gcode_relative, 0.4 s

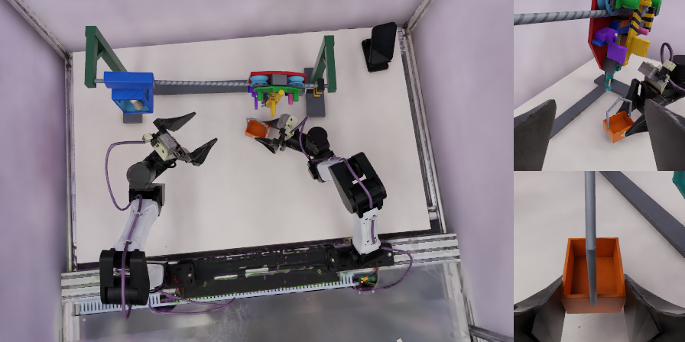R 414 -42 70, 47 88 -7, 88 -47 -2, 52. L 375 123 291, 55 -81 22, -83 -56 1, 85. Camera 40 21 1391, 19 -3 -98, -10 -99 1

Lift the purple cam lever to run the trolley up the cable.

T1 G91 G1 X8.5 Y-2.3 Z2.5 A0.0 B0.0 C0.0 S10.4
T2 G91 G1 X0.0 Y-20.6 Z-20.5 A0.1 B-0.1 C0.1 S85.9
